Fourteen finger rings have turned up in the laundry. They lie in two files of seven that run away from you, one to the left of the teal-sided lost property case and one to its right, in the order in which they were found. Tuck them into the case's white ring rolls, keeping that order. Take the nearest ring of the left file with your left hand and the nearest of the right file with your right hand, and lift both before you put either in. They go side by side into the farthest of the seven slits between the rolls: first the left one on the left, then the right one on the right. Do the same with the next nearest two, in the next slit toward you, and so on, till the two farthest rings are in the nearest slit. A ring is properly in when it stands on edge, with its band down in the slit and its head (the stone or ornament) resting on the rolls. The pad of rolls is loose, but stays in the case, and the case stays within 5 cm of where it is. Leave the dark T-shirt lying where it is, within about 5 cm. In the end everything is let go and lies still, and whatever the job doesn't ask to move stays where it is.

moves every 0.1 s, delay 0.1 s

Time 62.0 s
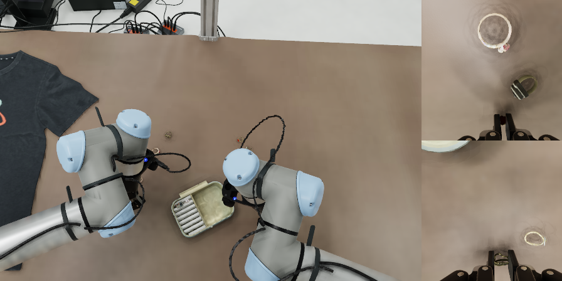C566 R550711286543590487529500596018 L439711287473584454587500451009

R501500500500500500481 L500500500500499500492
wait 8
R499496500 L500495501
R499492500 L500489501
R495486500504502503490 L508482501497506495492
R490481501508504505490 L516475502495511489492
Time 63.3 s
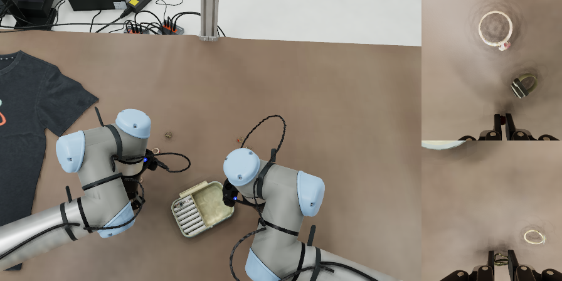C566 R550711286543590487529500596018 L439710286474584453587500451009

R482475501511506507490 L528469503493516484492
R474471502514507509490 L538464504492520480492
R467468501515508510490 L543463504492521478492
R463466501515508511490 L544463504492522477492
R465471501515508511490 L538470504493522476492
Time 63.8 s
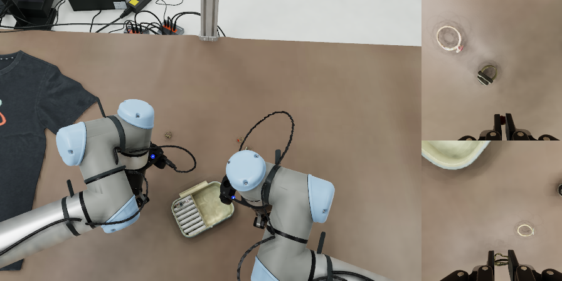C566 R544702286534594497535490593018 L448701287480585451575481437009

R469475500515509512490 L531476503493523476492
R475482500514509512490 L526482503493523476492
R479487500514509512490 L522487503494523476492
R482490500514509512490 L521490503494523475492
R483492500514509512490 L520492503495523475492
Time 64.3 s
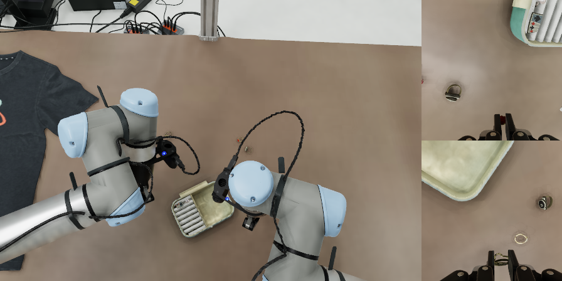C566 R536696287523597509545482587018 L457695287489585448551460424009

R483494500513509513490 L519494503495522475492
R483495500513509513490 L519495503496522475492
R483496500513509514490 L519497503497522475492
R483496500513509514490 L518498503497522475492
R483497500513509514490 L517500502498522475492
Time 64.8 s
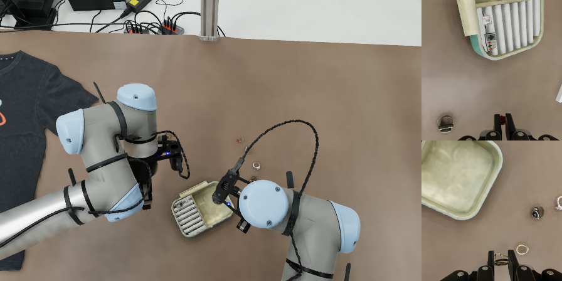C566 R531694287511597521556477579018 L462694288499584446520447417009

R484498501512509514490 L517501502498522475492
R484499501512509514490 L517502502499522475492
R484499501512509515490 L517503502499522475492
R483500500511509515490 L517503503499522475492
R483500500511509515490 L517504503500522474492
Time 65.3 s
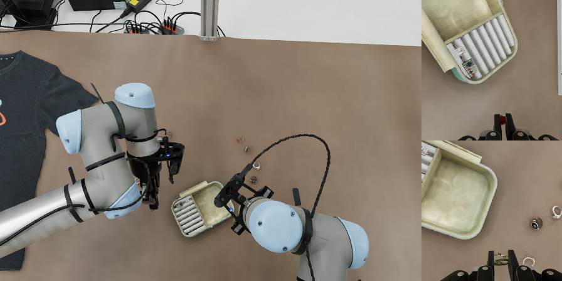C566 R527694288499595533567476571018 L468695288508582444486445418009

R483500500511508515490 L517503503500522474492
R483500500511508516490 L518503503501521474492
R484501500510508516490 L518503503502521474492
R485502500510508516490 L518503503502520474492
R488502500507506512490 L514502502502516480492
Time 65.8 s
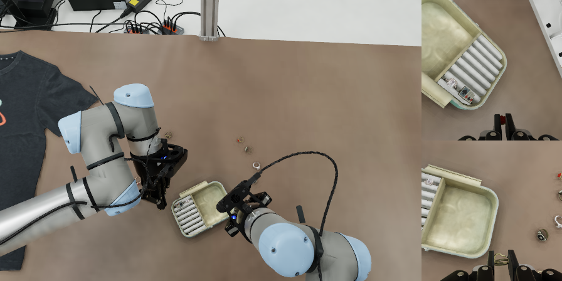C566 R522694288488589543576480562018 L473696288517579441454453424009

R489502500507506511490 L513501502502515481492
R489502500506505511490 L512501502502514482492
R490502500506505510490 L512501502502513483492
R490502499506505510490 L512500503502512483492
R491502499506505510490 L511500503503512484492
